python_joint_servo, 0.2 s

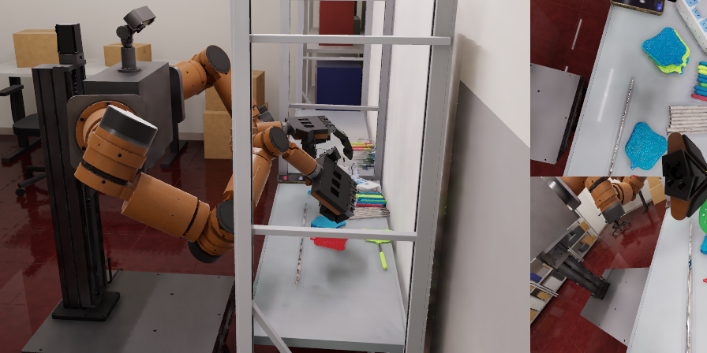R joints 152 -86 44 81 16 -80 -88, 497 -83 178, -60 65 -46, -46 20 87, 89, tips -93 -62 158, -139 -165 147, -106 -177 150, -37 -90 43, -19 -109 35. L joints -127 -95 -39 82 -117 101 -71, 515 211 181, 15 -7 -99, 55 83 2, 110, tips -93 59 160, -147 176 145, -123 197 143, -37 90 42, -19 109 34. Camera 508 -1777 851, -9 93 -34, 100 10 0
right.servo_j([2.657, -1.494, 0.765, 1.411, 0.273, -1.402, -1.541])
right.gripper.move(0.089)
right.move_thumb(-0.093, -0.062, 0.158)
right.move_index(-0.139, -0.165, 0.147)
right.move_middle(-0.106, -0.177, 0.150)
right.move_ring(-0.037, -0.090, 0.043)
right.move_little(-0.019, -0.109, 0.035)
left.servo_j([-2.218, -1.664, -0.675, 1.434, -2.040, 1.766, -1.244])
left.gripper.move(0.110)
left.move_thumb(-0.093, 0.059, 0.160)
left.move_index(-0.147, 0.176, 0.145)
left.move_middle(-0.123, 0.197, 0.143)
left.move_ring(-0.037, 0.090, 0.042)
left.move_little(-0.019, 0.109, 0.034)

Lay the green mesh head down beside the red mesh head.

right.servo_j([2.663, -1.550, 0.650, 1.404, 0.087, -1.526, -1.626])
right.gripper.move(0.088)
right.move_index(-0.138, -0.165, 0.147)
left.servo_j([-2.183, -1.617, -0.726, 1.413, -2.087, 1.781, -1.239])
left.gripper.move(0.109)
left.move_thumb(-0.094, 0.060, 0.160)
left.move_ring(-0.037, 0.090, 0.043)
